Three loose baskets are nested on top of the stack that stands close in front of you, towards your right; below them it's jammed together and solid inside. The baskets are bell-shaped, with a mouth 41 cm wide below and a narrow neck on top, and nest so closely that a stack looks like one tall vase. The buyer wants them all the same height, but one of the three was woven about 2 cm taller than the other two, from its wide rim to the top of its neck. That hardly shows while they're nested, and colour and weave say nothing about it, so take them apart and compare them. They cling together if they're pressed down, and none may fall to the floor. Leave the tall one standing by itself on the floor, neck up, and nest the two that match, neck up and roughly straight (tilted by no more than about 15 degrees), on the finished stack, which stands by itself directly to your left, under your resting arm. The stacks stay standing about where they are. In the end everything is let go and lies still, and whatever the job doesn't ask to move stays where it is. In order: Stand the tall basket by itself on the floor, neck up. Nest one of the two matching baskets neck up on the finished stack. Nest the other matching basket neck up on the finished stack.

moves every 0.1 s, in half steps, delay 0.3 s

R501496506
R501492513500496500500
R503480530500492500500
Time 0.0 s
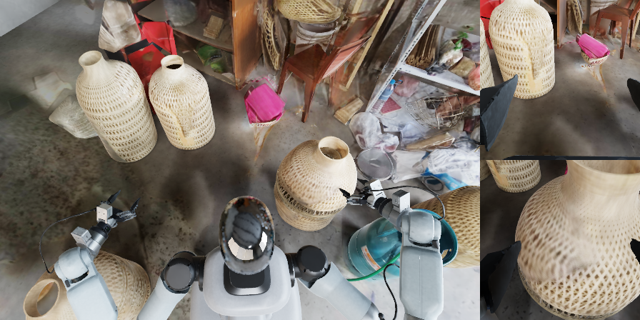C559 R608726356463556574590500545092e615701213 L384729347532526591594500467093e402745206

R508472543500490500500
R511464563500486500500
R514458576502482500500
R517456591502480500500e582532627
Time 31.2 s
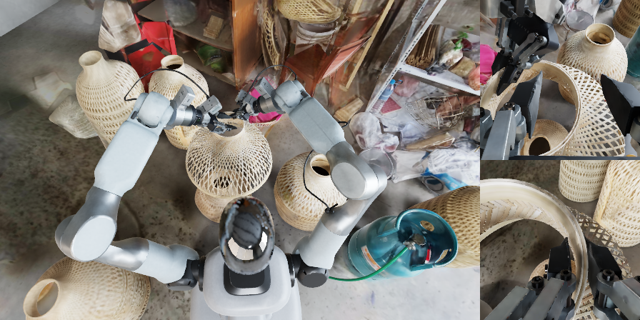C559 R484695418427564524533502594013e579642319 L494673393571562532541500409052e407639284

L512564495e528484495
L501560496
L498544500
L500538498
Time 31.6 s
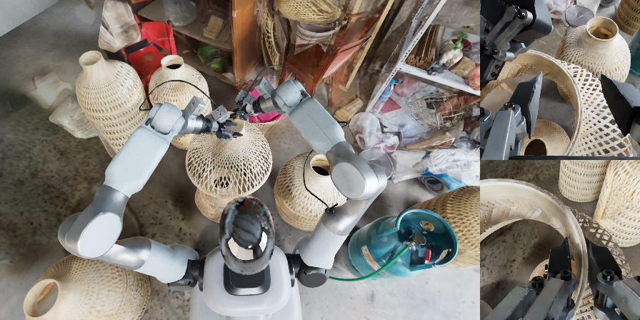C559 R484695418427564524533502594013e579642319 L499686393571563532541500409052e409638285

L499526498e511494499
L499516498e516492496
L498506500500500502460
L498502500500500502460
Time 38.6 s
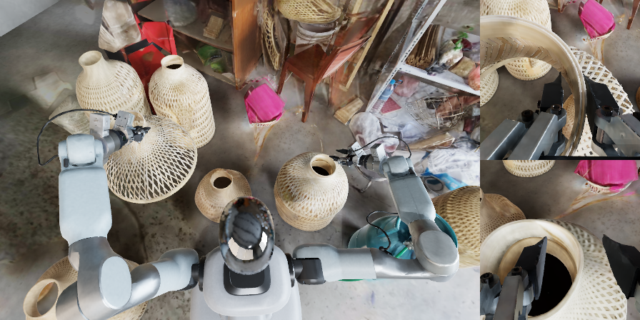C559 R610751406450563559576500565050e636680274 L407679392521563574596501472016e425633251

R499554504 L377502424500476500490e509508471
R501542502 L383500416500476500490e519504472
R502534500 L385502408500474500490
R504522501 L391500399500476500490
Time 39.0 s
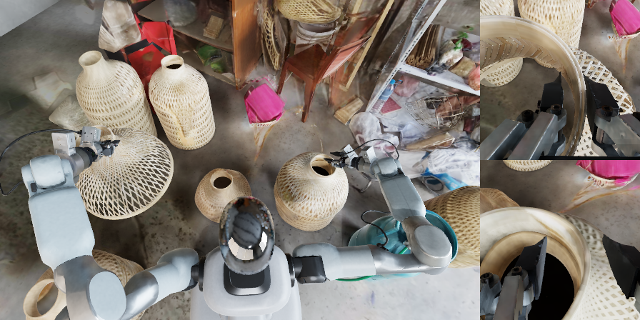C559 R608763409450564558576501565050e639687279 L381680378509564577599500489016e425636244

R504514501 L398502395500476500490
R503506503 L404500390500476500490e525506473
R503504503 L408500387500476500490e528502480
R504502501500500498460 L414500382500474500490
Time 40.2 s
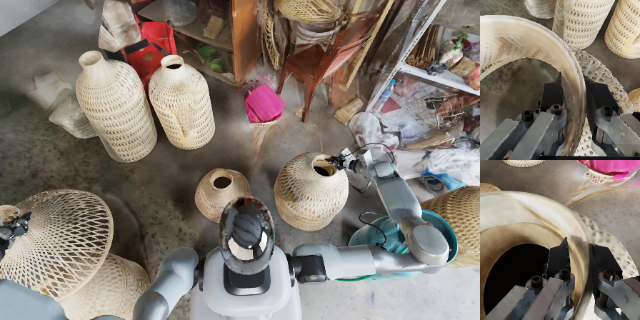C559 R609770410451564559576499565013e640691280 L328681307470564571592500539016e436642225

L468556377500480500490e516514477
L479598408500484500490e512518476
L487628437499488498490
L502648476
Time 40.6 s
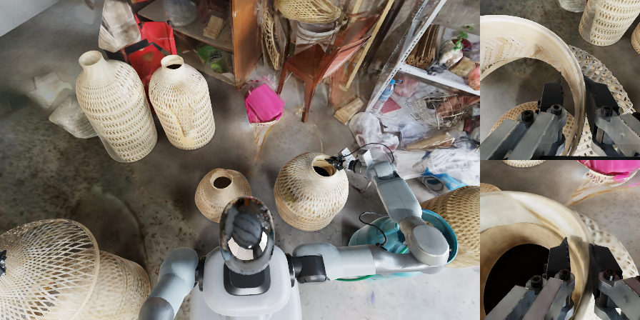C559 R609770410451564559576499565013e640691280 L320685279459563565585500553016e442646219

L505648497
L510634509
L510624509
L508602508
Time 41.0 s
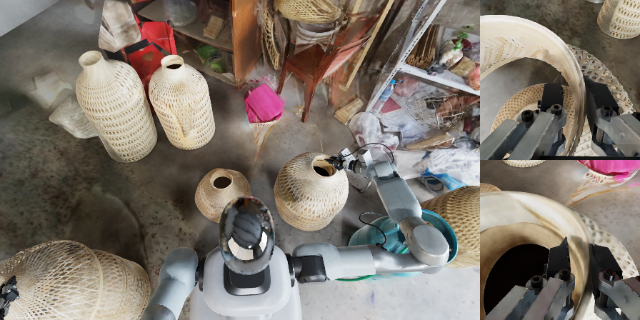C559 R609770410451564559576499565013e640691280 L316709266453564561580501560016e442651213

L508590508
L504570507
L505558505
L505536505
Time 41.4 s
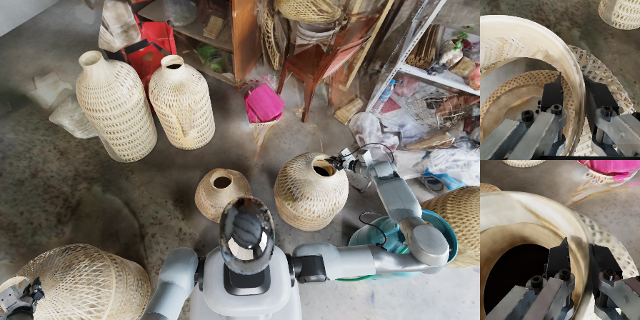C559 R609770410451564559576499565013e640691280 L317732267454564562580500559016e438658207

L505524503
L503512505
L503506505
L503502505
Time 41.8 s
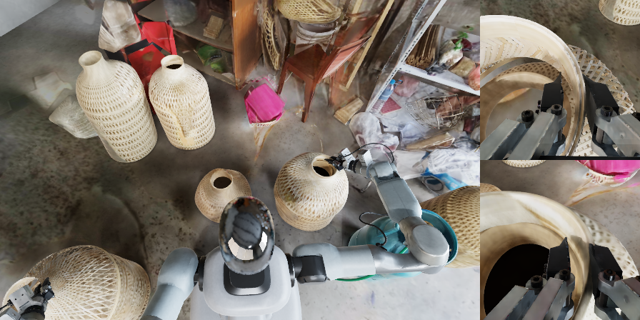C559 R609770410451564559576499565013e640691280 L317742267454564562580500559016e436661205

L501502504
L501502504
hold
hold
hold
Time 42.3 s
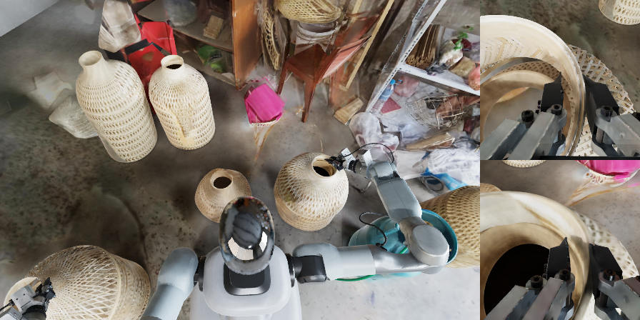C559 R609770410451564559576499565013e640691280 L317743267455564562581500559016e435662204

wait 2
L500504498
L501508496
L501512494
L501512494
L501512496e494492507
L499512496e494490509
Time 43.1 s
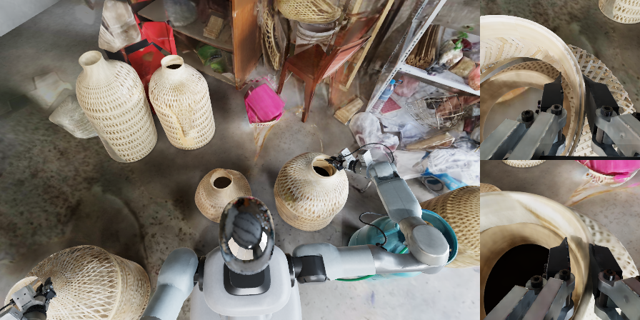C559 R609770410451564559576499565013e640691280 L317744267455564562581500559016e435662204

L501512494
L501510496
L499510498
L500514500
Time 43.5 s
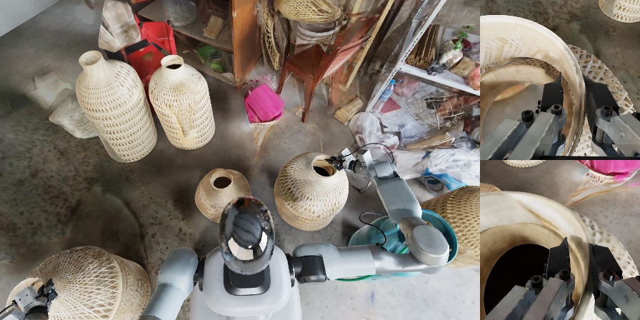C559 R609770410451564559576499565013e640691280 L317746267455564562581500559016e434661205

L500514498
L500512498e494490509
L500512500e491488512
L502510499
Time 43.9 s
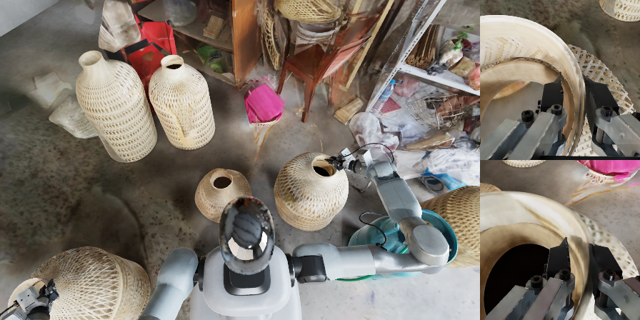C559 R609770410451564559576499565013e640691280 L317748266455564562581500559016e433661205

L502510499
L500512498
L500514498
L502516499
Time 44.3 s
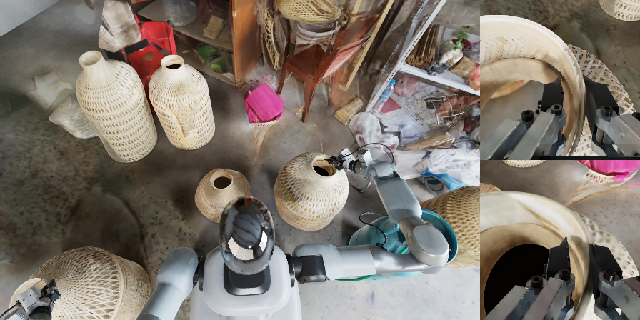C559 R609770410451564559576499565013e640691280 L317750266455564562581500559016e432660206

L500500500
L500500500500500500490
hold
hold
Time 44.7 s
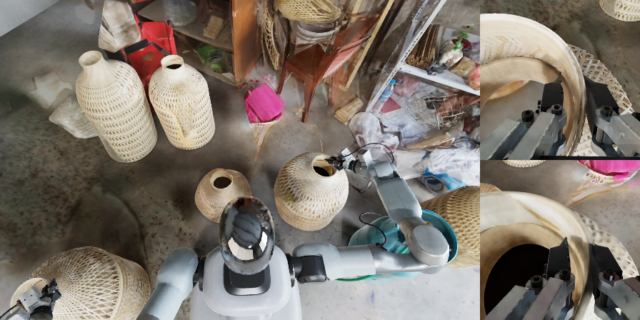C559 R609770410451564559576499565013e640691280 L317750267454564562581500559016e431661206

hold
hold
L500502500500500500535
L500502500500500500535
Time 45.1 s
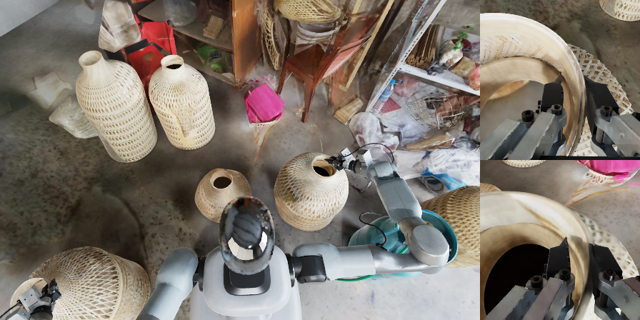C559 R609770410451564559576499565013e640691280 L317750267454564562581501559016e431661206

L500502498500500500530
L500502498500500500513
hold
hold
hold
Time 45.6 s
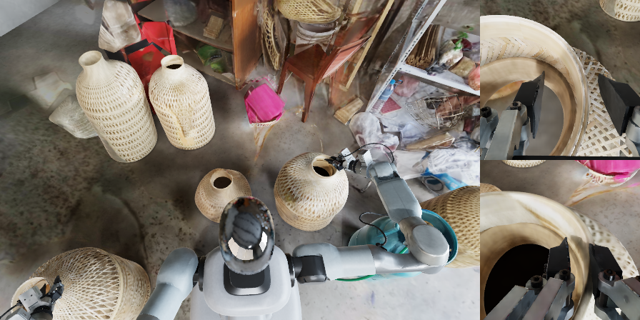C559 R609770410451564559576499565013e640691280 L317751267454563562581501559048e431661206

hold
R500496500 L500488500
R500490500 L500476500
R500476500 L498444500
R500462500 L498420500
R503442505 L500390510500502502500e530452538
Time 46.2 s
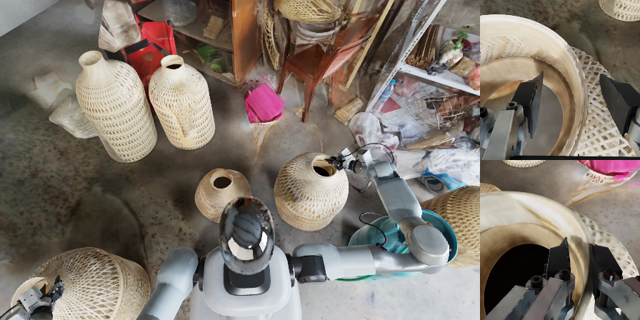C559 R609770410451564559576499565013e639690280 L317750267455564562581500559050e432660206

R504432507 L505376522500504502500e530448545
R506416508 L518394562498514501500
R506406508 L531420598500522502500
R508388510 L545444626500528500500
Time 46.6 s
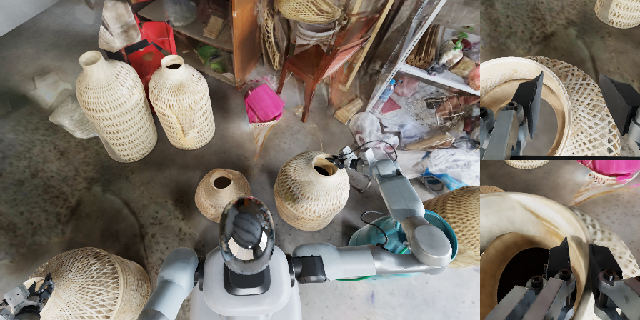C559 R608763409450564558576501565013e638686279 L318732269456563563582499558050e436654211

R508378510 L550458632500528500500
R508372510504502499490 L552466632498530500500
R508370510 L554466631498530500500
R506370510 L559464628500530500500e474496512
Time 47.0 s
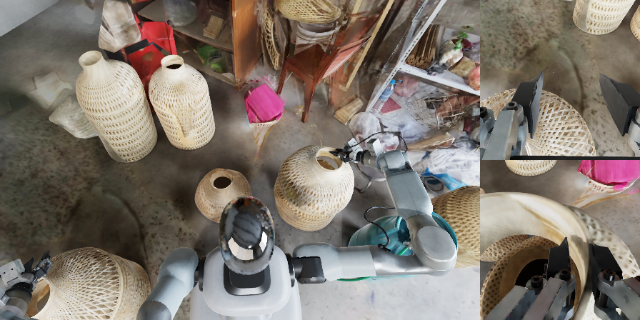C559 R608746408450565557576502565013e635679277 L325716289465563569589501545050e438647218

R502370509e476460496 L566464625500530500500e471502507
R481378510504500499490e473458502 L573460623500530500500
R460388511504496501490 L578460620500530500500
R429414511502492500490 L583462613500530500500
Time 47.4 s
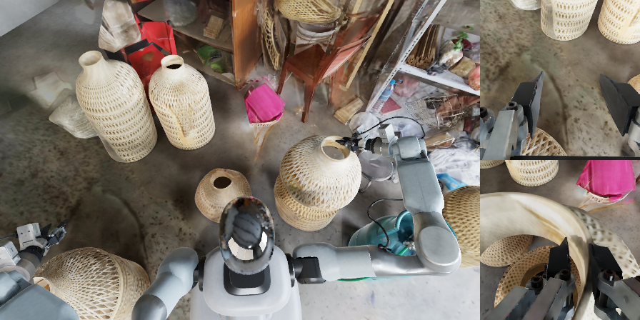C559 R607722409450565557576502565013e631670276 L336709315480563575597501525050e433644223

R410436515502490499490 L586462610500530498500e465500518
R394462513502488499490 L590460604500530500500e463502516
R388478512502486499490e464458522 L594458602502532500500
R387488509500486498490e461458525 L602458595500532500500
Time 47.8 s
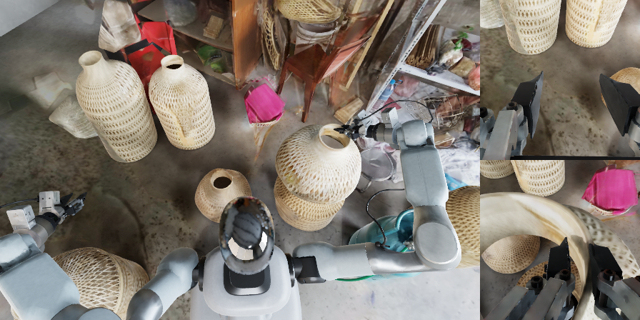C559 R596704410447564556573502568013e625662278 L352701339497563577600500504050e428642228

R388490512500486498490 L606460590500530500500
R386488511500486500490 L609458584500530500500
R386488511500486498490 L612460579500530500500
R384486511502486499490 L616458572500530500500
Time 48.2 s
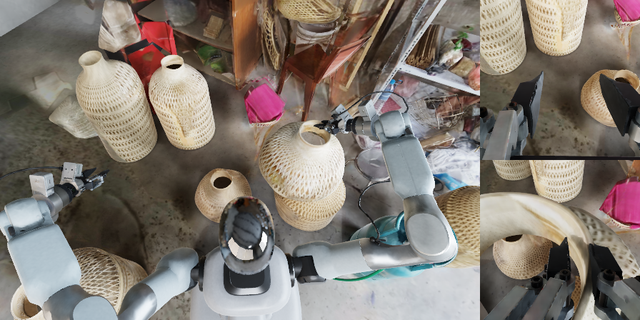C559 R574700412442564550566502575013e619654283 L372693359514563577598500482050e423641234

R384486511502486499490 L620458566500532500500
R384488511502486499490e448468543 L623460561500532502500
R384486513502486500490e445470546 L626462556500530500500
R388488514500486498490 L631464547500530500500
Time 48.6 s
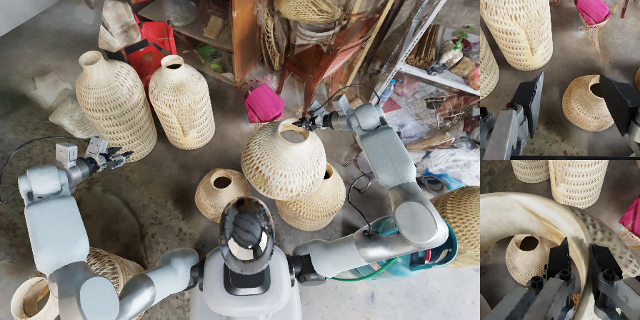C559 R550699413437564544559503581013e612649290 L396685375531563572592500461050e421637243

R387486515502486499490 L632468541500532500500
R385482515502486500490 L636472533500532500500e498492543
R385482515502486500490 L637474528500530500500e496494542
R389484516502486499490 L643476521500532500500
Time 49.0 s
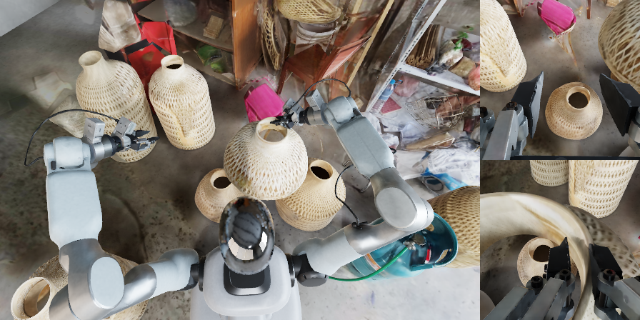C559 R527698414433565536550503586013e602644299 L422677385546563563581500441050e422634253

R389484514502486500490 L642480516500532500500
R402482513502488500490 L639484512500530500500
R415484512502490500490 L636486507500530500500e499498547
R434484510504492501490 L623488503500526500500e491502545
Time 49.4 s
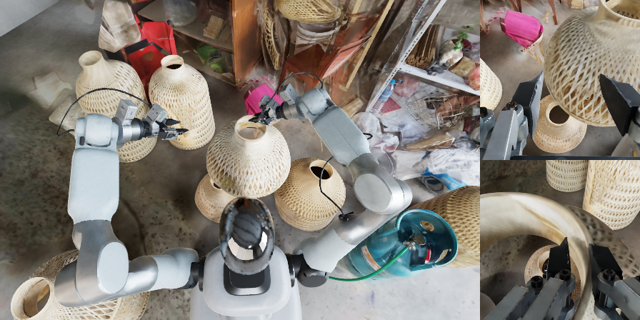C559 R504697416430565529541504591013e590642309 L451672391559563551566499425050e422632262

R446486509502494500490 L606488503502522499500
R463486507 L584490502502518500500
R476486506504498501490 L567494502500514500500
R488486505 L543494502500510500500e494504525
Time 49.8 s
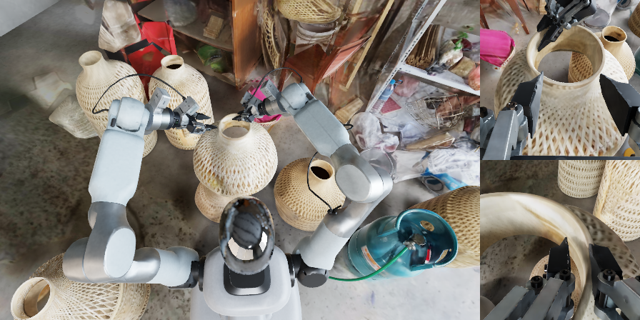C559 R489697417428565524535504594013e581642317 L477670392568562539550499413050e424631271

R494488507 L527498500500506500500e485506519
R497488505 L512496501
R497488505 L506498501
R497488505
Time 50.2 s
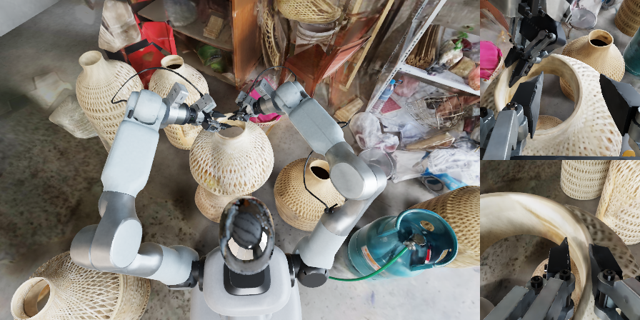C559 R485696417428565523533504594013e579642318 L489669392571563533542500409050e425631277

R497488505
R497492503
R500494502
hold
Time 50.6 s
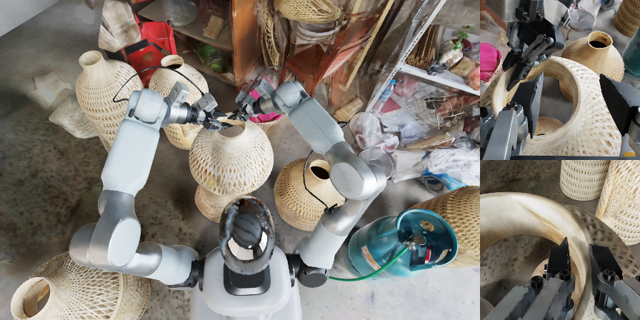C559 R484696418428565523533503594013e578642318 L490669392571562532541500409050e424631278

hold
hold
hold
hold
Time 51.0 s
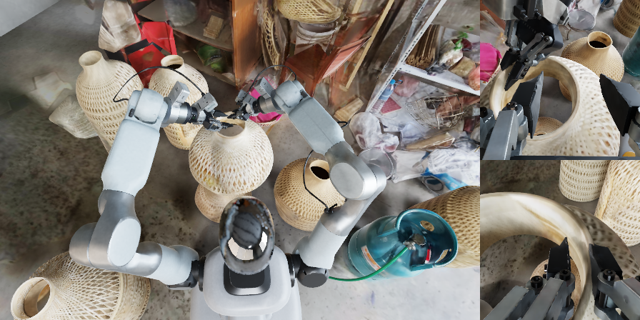C559 R484695418428565524533503594013e578642318 L490669392571562532541500409050e424631278

L504506499
L508512500
L516526500
L525536500
L533552498497502503500
L539564499
L535572500e485506519
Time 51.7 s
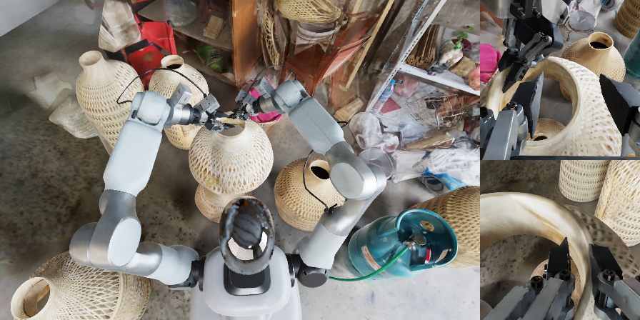C559 R484695418427565524533503594013e578642318 L492671393571562533542500409050e424631278

L525576498e472510520
L516570494
L510564492
L503550495
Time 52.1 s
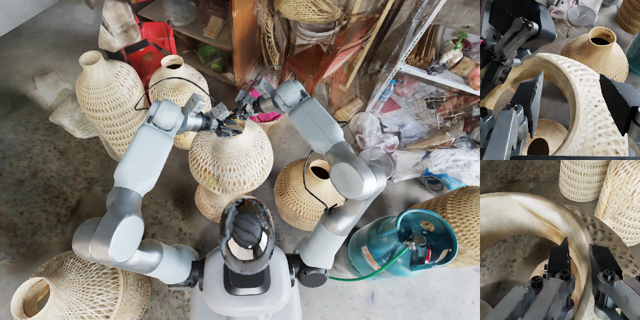C559 R484695418427565524533503594013e578642318 L498683394570563533541501409050e424631280

L501540496e476510513
L499526498e477510511
L501518496
L500510498500500502460
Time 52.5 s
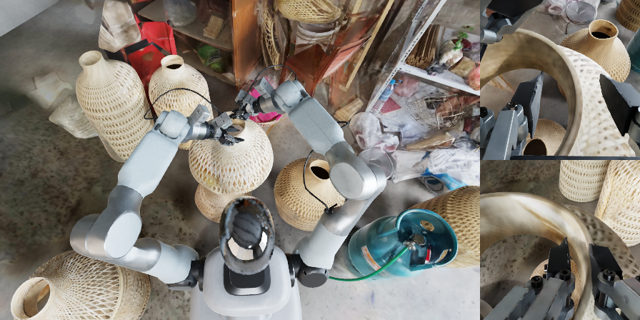C559 R484695418427565524533503594013e578642318 L500694394571563532541500409050e422632283

L500508498498500501460
L501506496498500501460
L501506496500502500478
R503500505 L504504493500502500488
